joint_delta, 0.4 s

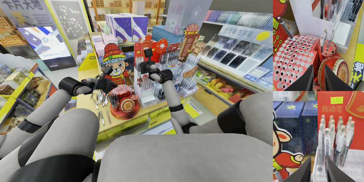R joints -5 1 -20 -124 4 49 -3, 634 11 378, 88 43 -20, 44 -90 0, 19. L joints 16 63 26 -144 52 46 -29, 490 185 303, 57 -60 -56, -73 -68 0, 14. Torso joints 709. Base. Camera 64 63 676, 71 -3 -71, -2 -100 2

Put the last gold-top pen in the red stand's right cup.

R479482514530500503502501 L500500500500500500500501 B500500500
